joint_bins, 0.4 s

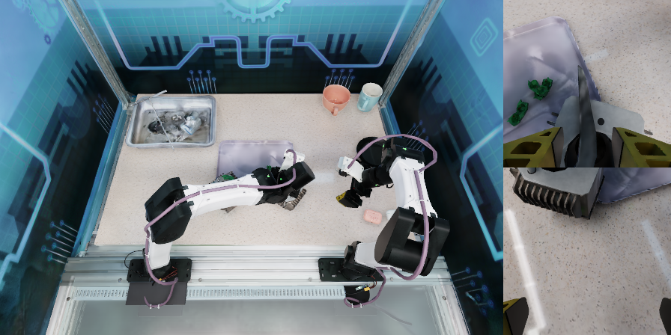R joints -18 77 58 -70 -35 -88, 235 -283 146, 18 54 -82, 94 -33 -1, 92. L joints -66 111 87 -31 -28 -34, 268 -114 147, 64 -28 -72, -41 -91 -1, 35. Camera -169 2 960, 50 1 -86, 0 -100 -1

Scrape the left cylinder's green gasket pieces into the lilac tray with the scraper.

128 128 128 128 128 128 255 128 133 120 141 128 128 95
